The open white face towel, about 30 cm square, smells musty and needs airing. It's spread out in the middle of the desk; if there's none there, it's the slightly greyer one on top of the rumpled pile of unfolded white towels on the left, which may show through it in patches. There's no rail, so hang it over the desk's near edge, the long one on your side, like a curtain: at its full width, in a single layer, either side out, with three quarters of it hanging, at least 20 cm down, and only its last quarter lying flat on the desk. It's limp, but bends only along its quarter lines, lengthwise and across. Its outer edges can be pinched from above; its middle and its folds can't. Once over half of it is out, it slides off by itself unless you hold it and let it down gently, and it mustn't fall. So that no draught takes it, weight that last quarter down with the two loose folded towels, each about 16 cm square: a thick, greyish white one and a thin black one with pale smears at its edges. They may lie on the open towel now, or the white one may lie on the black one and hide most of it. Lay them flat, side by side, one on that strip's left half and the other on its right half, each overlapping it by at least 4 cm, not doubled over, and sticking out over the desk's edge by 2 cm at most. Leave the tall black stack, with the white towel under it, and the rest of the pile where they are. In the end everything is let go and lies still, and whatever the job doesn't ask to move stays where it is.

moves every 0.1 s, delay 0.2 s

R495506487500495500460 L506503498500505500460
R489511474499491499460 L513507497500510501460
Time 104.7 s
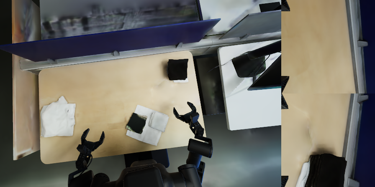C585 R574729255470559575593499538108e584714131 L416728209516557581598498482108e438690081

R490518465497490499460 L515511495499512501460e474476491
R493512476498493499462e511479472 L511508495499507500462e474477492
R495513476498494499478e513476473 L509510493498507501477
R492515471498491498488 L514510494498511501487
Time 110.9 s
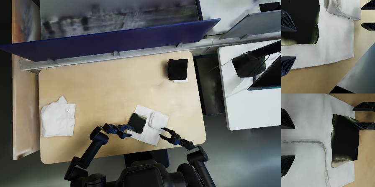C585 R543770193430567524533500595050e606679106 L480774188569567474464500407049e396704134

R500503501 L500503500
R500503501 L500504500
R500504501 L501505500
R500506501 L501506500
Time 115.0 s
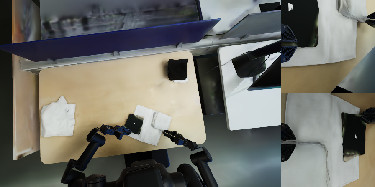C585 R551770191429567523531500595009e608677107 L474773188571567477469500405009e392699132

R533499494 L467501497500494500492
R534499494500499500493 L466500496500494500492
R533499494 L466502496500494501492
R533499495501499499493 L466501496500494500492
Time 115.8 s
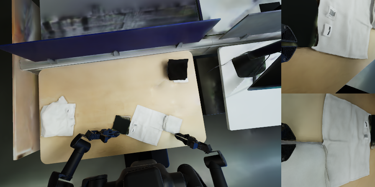C585 R578770185429567520528501596009e612672109 L447774185573567489484501401009e383684125

R514497499502499500493 L485499500500497499492
R515498500 L483500499
R512497501 L488499499500498500492
R509497501 L491499500
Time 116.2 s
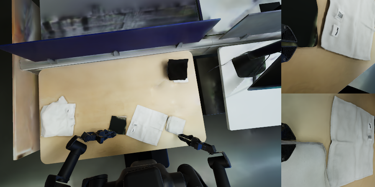C585 R584771183429567520527500596009e614672111 L440774184574567492489500401009e381681124

R507497501501499501493 L493499500500498500492
R506498502 L494499501
R505498502 L494499501
R504498501 L495499501501499499492
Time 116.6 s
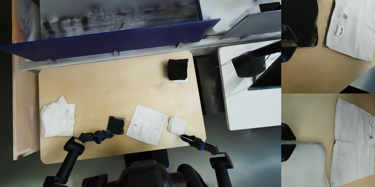C585 R588771182428567519526500596009e614672112 L436774184574567493491499400009e381679124

R504497501 L495498501
R503497502 L496498501
R501497502 L498498502
R500497503 L499499502
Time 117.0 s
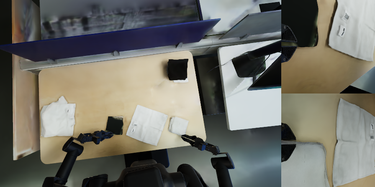C585 R591771182428567519526500596009e615673113 L434774183574567494492500400009e381679124

R500497503 L500498501
R499497503 L501498502
R499498502 L502498502
L502498502
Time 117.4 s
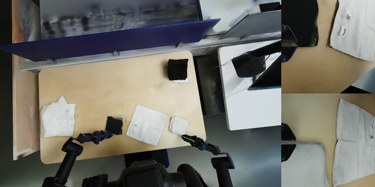C585 R591770182428567519526500597009e615673113 L433775183574567494492500400009e381679124

L501498502
L501499501
hold
hold
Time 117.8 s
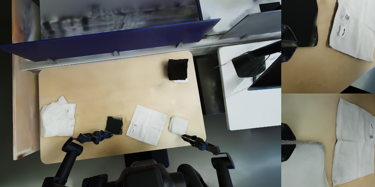C585 R591770182428567520526500597009e615673113 L434774183574567494492500400009e381679124

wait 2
L500500501500499500540
L500500501500499500540
L500500499500500500533
L500500499500500500515
L500500499500500500505
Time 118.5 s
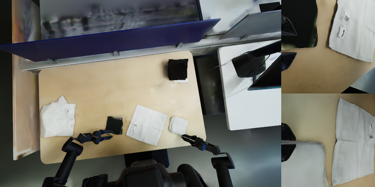C585 R591770182428567520526500597009e615673113 L434774184574567495492501400038e381679124

hold
hold
hold
hold
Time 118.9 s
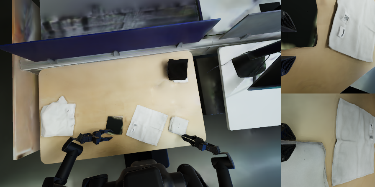C585 R591770182428567520526500597009e615673113 L434774184574567495493500400047e380678124

L485491501
L470481502
L477482511500501502500
L495487518499502502500
L516492521500503501500
L527497521
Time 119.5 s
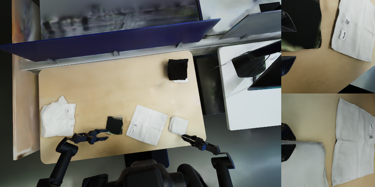C585 R591770182428567520526500597009e615673113 L426769185574567495492501400047e378674126

L533498519501502501500
L533498519501503501500
L533497520501503500500
L533497521501503500500
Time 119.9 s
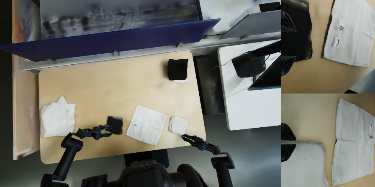C585 R591770182428567520526500597009e615673113 L436767194572569492489500401047e380679128

L533497521501503501500
L534497521
L534497520501503500500
L533498520501503501500
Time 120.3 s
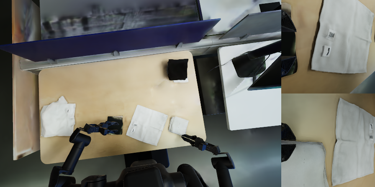C585 R591770182428567520526500597009e615673113 L449767202570570489485500401047e384689132

L533497521501503501500
L534497520501503500500
L534497520501503500500
L533498520
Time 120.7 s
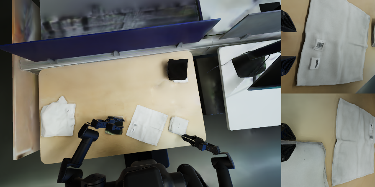C585 R591770182428567520526500597009e615673113 L462767209569572487482500402047e391698139

L533498520501503501500
L532498519500503501500
L533498520500503501500
L532499520
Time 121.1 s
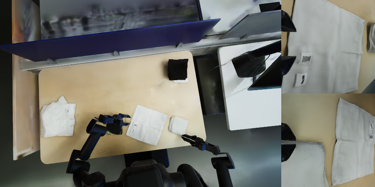C585 R591770182428567520526500597009e615673113 L473767216567572486479501402047e397706146

L533498519501503501500
L532498519500503501500
L533498519500503501500
L532499519
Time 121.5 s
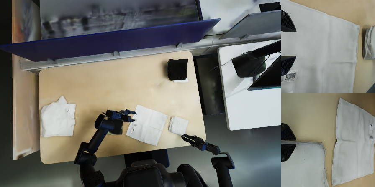C585 R591770182428567520526500597009e615673113 L488766224565574483475501403047e408712158

L532499519500503501500
L532499519500503501500
L533500519501503501500
L532503517500503501500
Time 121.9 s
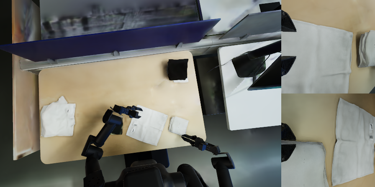C585 R591770182428567520526500597009e615673113 L501766232564575481471500404047e418714168

L529503515500503501500
L519502511
L512507505
L510513502500501501500e504496510
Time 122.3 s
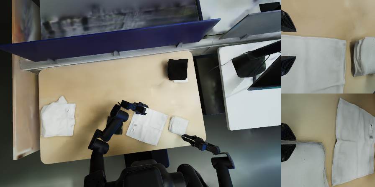C585 R591770182428567520526500597009e615673113 L513767238562575479468500405047e428714177

L510513499e503495510
L507510500501502502500
L506508500
L506506500
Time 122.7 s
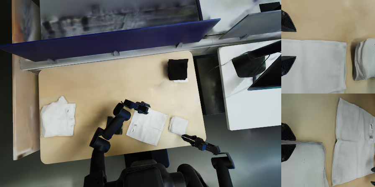C585 R591770182428567520526500597009e615673113 L517771239561576479467500406047e430712181

L504505500
L504504500e499495507
L505504501e499494509
L501506501
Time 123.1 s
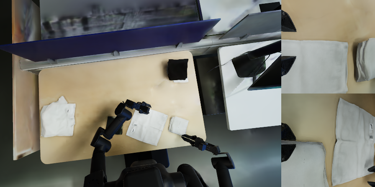C585 R591770182428567520526500597009e615673113 L519774238561576479466500406047e432712181

L502505500
L502502500
hold
hold
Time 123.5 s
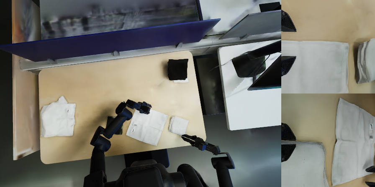C585 R591770182428567520526500597009e615673113 L520776238561577479466500406047e432711183

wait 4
L501503500500501500500
L501505500
L500506500
L500504500
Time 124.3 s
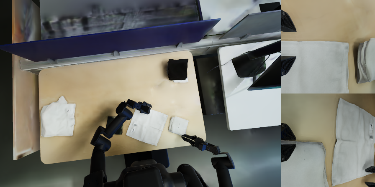C585 R591770182428567520526500597009e615673113 L520776239561577478465501406047e432711184

L500504499
L501505499e497495506
L500506499e497495507
L496506501
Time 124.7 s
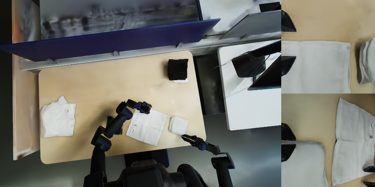C585 R591770182428567520526500597009e615673113 L520778239560577478465501406047e433711184

L498505500
L500505500
L500507500
L500500500
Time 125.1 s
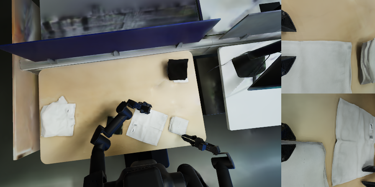C585 R591770182428567520526500597009e615673113 L521779238561576478465501406048e432710185

L500500500500500500500
hold
hold
L499502500500500500460
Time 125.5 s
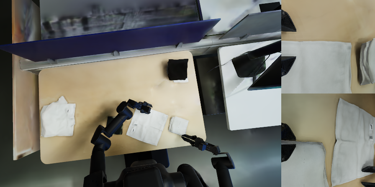C585 R591770182428567520526500597009e615673113 L522779239561576478465501406048e432710186

L499502500500500500460
L498502500500499501461
L497504498499500501478
L497504497499500501492
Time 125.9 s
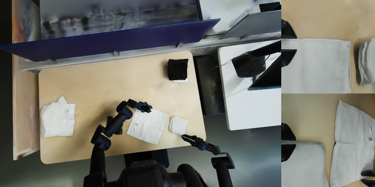C585 R591770182428567520526500597009e615673113 L522779239562575478465502407022e433710186

L498504497499500501492
L498503497499500501492
L498503497
L498503498
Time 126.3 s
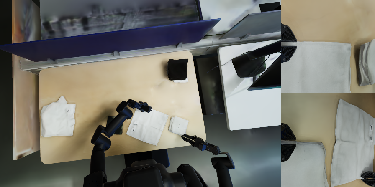C585 R591770182428567520526500597009e615673113 L522779239562576479465502406009e433710186

L499503498
L499503498
L500500500
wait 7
L491498488500495500492
L483496476500490500492
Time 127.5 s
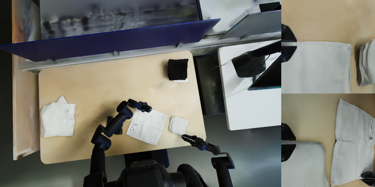C585 R591770182428567520526500597009e615673113 L522779239561576478465501406009e432710185

L485495476500491500492
L487496476500491499492
L484497474500489499492
L481498471500490499492
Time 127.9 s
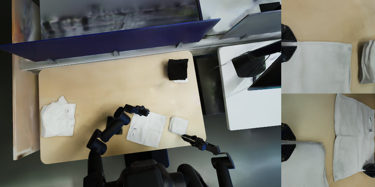C585 R591770182428567520526500597009e615673113 L516778232562577485477501403009e423713175

L483497471500490498492
L481498470500488499492
L483498471500489499492
L485497469500491499492
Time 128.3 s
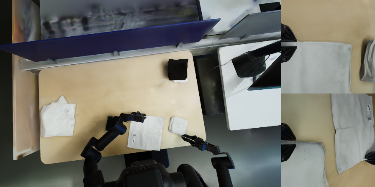C585 R591770182428567520526500597009e615673113 L508779222564577496493501400009e413714160

L485498467499491499492
L489498470499492499492
L493498469500494499492
L494498466500495499492
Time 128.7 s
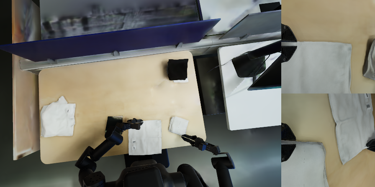C585 R591770182428567520526500597009e615673113 L501779211564577504505501400009e407713146

L496498472499496499492
L499498472
L501498468500498499492
L502498474
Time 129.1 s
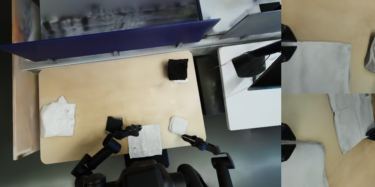C585 R591770182428567520526500597009e615673113 L498779198564577509513501401009e402709133

L504498473
L504498470
L505498474
L505498474
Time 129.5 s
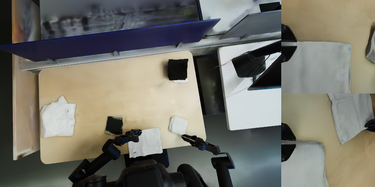C585 R591770182428567520526500597009e615673113 L499779187564576511515501401009e400705126

L505498470
L505498474e499492484
R486499498499496499493 L504498476e500493485
R471499496499493499493 L504498475
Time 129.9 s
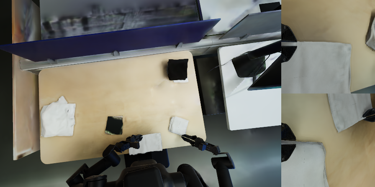C585 R591770182428567520526500597009e615672113 L500779176564576510515501401009e398701120

R468497497500492500493 L505498473
R467498496500492501493 L505498473
R465499495500492500493 L504498472
R467499496500493500493 L504498473
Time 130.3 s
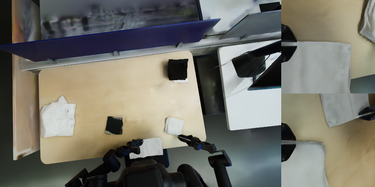C585 R581769181427567513517500598009e615671112 L501779167564576510515501401009e397698115

R467498496500493501493 L503499485
R465499495500492501493 L502498496
R467498497500492500493 L501498501
R466498497500492500493 L501498501
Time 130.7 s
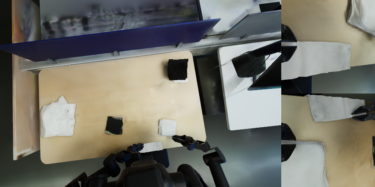C585 R568769179426567505507500600009e615672112 L503779159564576509514500401009e396695112

R466498497500492501493 L501498502
R468498497500493501493 L501498502
R481499498500496500493 L500499502
R484498498500496500493 L500499501
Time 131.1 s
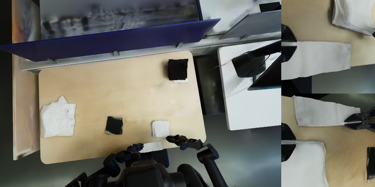C585 R554769178426567497496500600009e615674114 L503779159564576509514500401009e396695112

R485500498500496500493
R484499499500496501493
R487500498500497500493
R489499498500497500493
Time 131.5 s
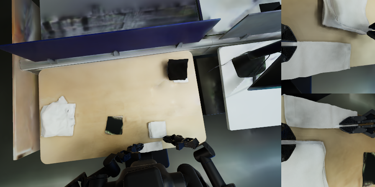C585 R548768178426567494492500600009e616675115 L503778159564576510515500401009e396695112

R491499499
R493500499500498500493
R494500499
R494500499500498500493
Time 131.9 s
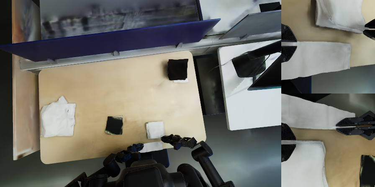C585 R544768177426567491488500599009e616677116 L503778159564576510515500401009e396695112

R494500498
R495500499500498500493
R497500499
hold
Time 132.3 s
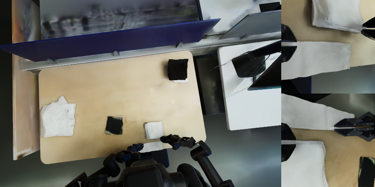C585 R542768177427567490487500599009e616677117 L503778159564576510515500401009e396695112

hold
hold
hold
hold
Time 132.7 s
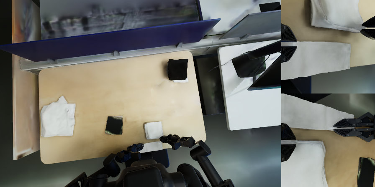C585 R541768177427567489486500599009e616678117 L503778159564576510515500401009e396695112

hold
hold
hold
hold
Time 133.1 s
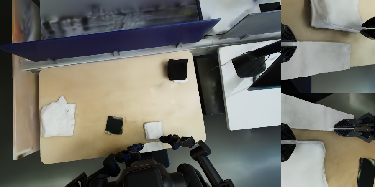C585 R541768177427567489485500599009e616678117 L503778159564576510515500401009e396695112

hold
hold
hold
hold
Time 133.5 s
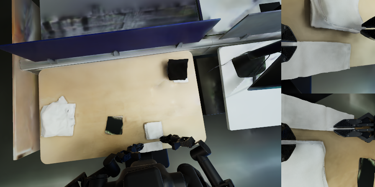C585 R541768177427567489485500599009e616678117 L503778159564576510515500401009e396695112

hold
hold
hold
hold
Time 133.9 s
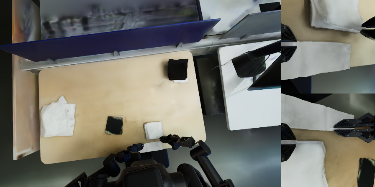C585 R541768177427567489485500599009e616678117 L503778159564576510515500401009e396695112

hold
hold
hold
hold
